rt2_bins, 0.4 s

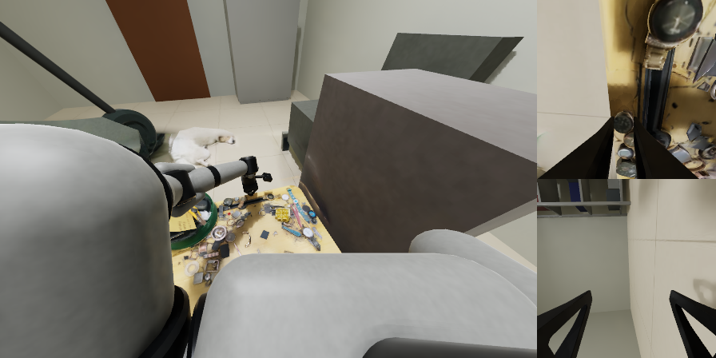R -250 -452 -122, -99 -1 -11, 11 -1 -99, 89. L 550 145 32, 2 0 -100, -96 -27 -1, 21. Base. Camera 64 59 629, 70 -1 -71, 0 -100 1

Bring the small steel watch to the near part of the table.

0 128 128 128 128 128 128 2 124 128 133 128 127 128 214 128 128 128
